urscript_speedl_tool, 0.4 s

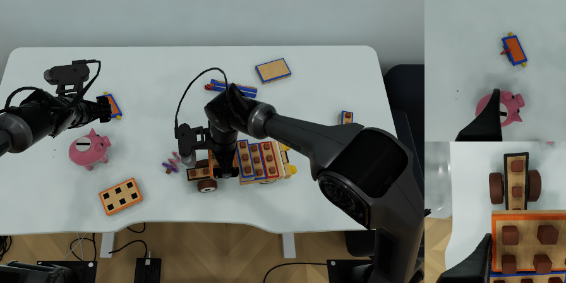R 30 728 283, 2 100 0, -9 1 100, 95. L -284 662 368, -10 85 52, 99 2 15, 78. Camera 854, 1 92 40, 100 -1 0

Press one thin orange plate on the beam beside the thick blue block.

speedl(in_tool([-0.006, -0.015, 0.003, 0.01, 0.00, -0.08]), a=5) # right
rq_move(116) # right
speedl(in_tool([0.000, 0.000, 0.000, 0.00, 0.00, 0.00]), a=5) # left
rq_move(57) # left
